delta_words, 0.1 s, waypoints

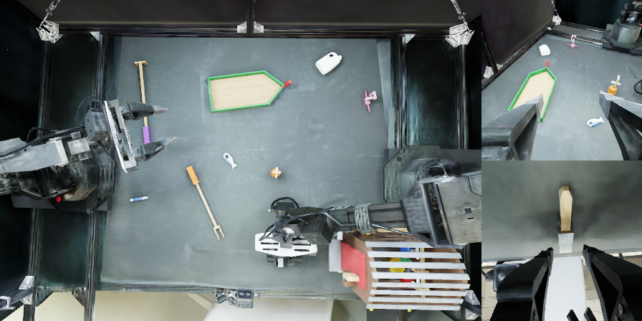R 93 846 -215, 0 82 -57, 100 -2 -4, 31. L -175 651 124, 93 21 29, 32 -12 -94, 62. Camera 870, -2 100 7, 100 2 0

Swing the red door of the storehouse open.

R right 2 up 42 away 12 ccw 1 open 1 L up 1 tipaway 0
